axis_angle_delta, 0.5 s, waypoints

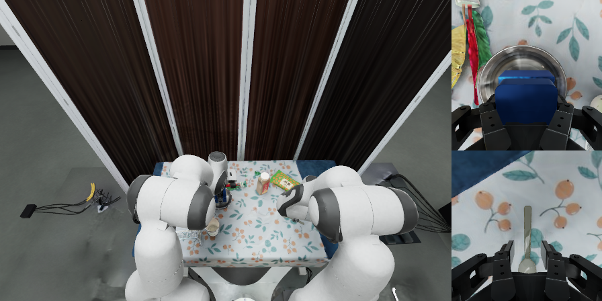R 390 -279 47, 0 0 -100, -90 44 0, 36. L 487 119 84, 0 0 -100, -99 -13 0, 59. Camera -100 64 1124, 66 2 -75, 2 -100 -1

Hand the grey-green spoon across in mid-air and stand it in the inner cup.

right position: 0.0 0.0 0.0; rotation: -0.11 -0.48 0.87 0.1
left position: 0.5 0.3 -1.6; rotation: 0.50 0.87 0.01 0.2; gripper: 2.0
